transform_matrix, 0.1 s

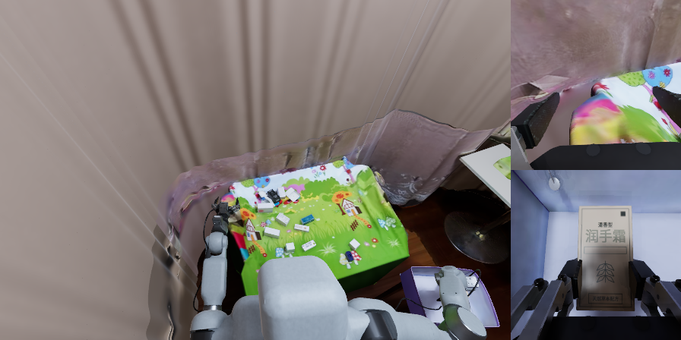R 161 -906 -78, -5 -50 -86, -99 11 -1, 44. L 664 204 158, 95 -14 -26, -14 -99 1, 100. Camera -63 73 1290, 62 -2 -78, -6 -100 -3
right matrix: -0.096 -0.994 -0.050 0.161 -0.859 0.108 -0.500 -0.906 0.502 -0.005 -0.865 -0.078; gripper: 0.044
left matrix: 0.263 -0.141 0.955 0.664 -0.029 -0.990 -0.138 0.204 0.964 0.009 -0.264 0.158; gripper: 0.100

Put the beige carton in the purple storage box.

right matrix: -0.087 -0.995 -0.053 0.160 -0.862 0.102 -0.497 -0.906 0.500 0.002 -0.866 -0.079; gripper: 0.064
